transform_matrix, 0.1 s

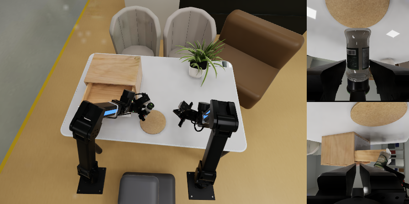R 385 -152 172, 44 80 -40, -88 48 -1, 7. L 381 19 188, 28 -64 -72, 90 44 -5, 42. Camera -93 -48 1090, 51 3 -86, 4 -100 -1
right matrix: -0.187 -0.878 0.440 0.385 -0.357 0.478 0.802 -0.152 -0.915 -0.007 -0.403 0.172; gripper: 0.007
left matrix: -0.345 0.896 0.278 0.381 0.630 0.441 -0.639 0.019 -0.695 -0.046 -0.717 0.188; gripper: 0.042

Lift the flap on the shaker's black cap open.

right matrix: -0.112 -0.967 0.230 0.389 -0.409 0.256 0.876 -0.123 -0.906 0.005 -0.424 0.141; gripper: 0.004
left matrix: -0.226 0.858 0.461 0.388 0.389 0.514 -0.765 -0.014 -0.893 0.006 -0.450 0.158; gripper: 0.000
